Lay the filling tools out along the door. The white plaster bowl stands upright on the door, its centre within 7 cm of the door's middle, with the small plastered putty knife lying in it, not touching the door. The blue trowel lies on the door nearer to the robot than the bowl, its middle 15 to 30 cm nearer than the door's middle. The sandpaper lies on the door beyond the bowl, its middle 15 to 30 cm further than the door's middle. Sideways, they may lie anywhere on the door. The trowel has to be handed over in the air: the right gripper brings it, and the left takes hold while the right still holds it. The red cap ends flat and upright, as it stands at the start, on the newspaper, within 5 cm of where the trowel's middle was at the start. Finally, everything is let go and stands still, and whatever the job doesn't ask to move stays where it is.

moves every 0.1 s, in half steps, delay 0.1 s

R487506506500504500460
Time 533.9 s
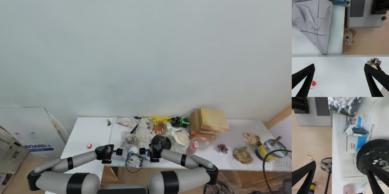C546 R522766337498600498495502600089e582680290 L437767333501600497503497400089e382680280

R475514511502506499460
R453524522504510502460
R443532526503514500460
R442530524503512500469e459548559
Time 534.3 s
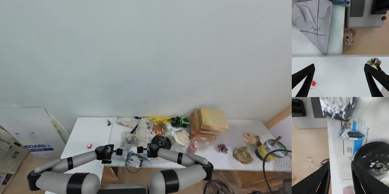C546 R517769340499600501500499600031e579686296 L437767333501600497503497400089e382680280

R437528522504512502485e455546555
R440528525504514499500
R437528525503512500500
R436532521501512502500
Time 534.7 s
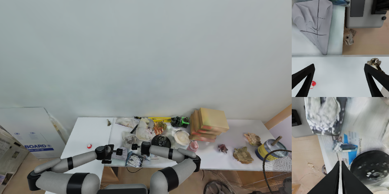C546 R505774346499600505510495599004e570697306 L437767333501600497503497400089e382680280

R437532525503514500500
R439532524503514500500
R437530525504512502500
R440530525504512502500
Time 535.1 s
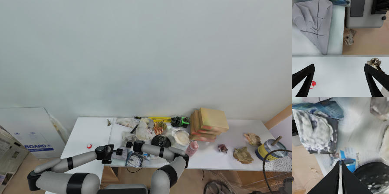C546 R493781352499600507520493598004e558709313 L437767333501600497503497400089e382680280

R446528523503512500500
R464518513501508502500
R478516511500506500500
R486520520
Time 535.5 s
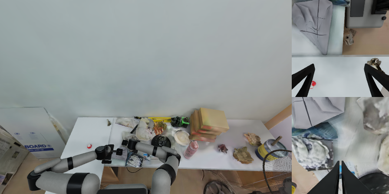C546 R484785356499600510526491596004e549716316 L437767333501600497503497400089e382680280

R489524518
R486518515501502502500
R488514510
R489512509e487494509
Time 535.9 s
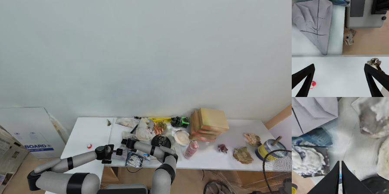C546 R483789359500599510528490595004e545718317 L437767333501600497503497400089e382680280

R492510509e488488510
R495504510500502500500
R494506508
R494508505
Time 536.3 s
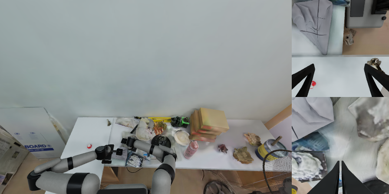C546 R482791362500599511530490595004e543717318 L437767333501600497503497400089e382680280

R492508507
R495506504
R497502500
hold
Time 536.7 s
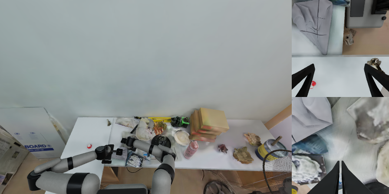C546 R481792363500599510530490595004e542718318 L437767333501600497503497400089e382680280

hold
R497526500
R497550500
R500560494
R501556492
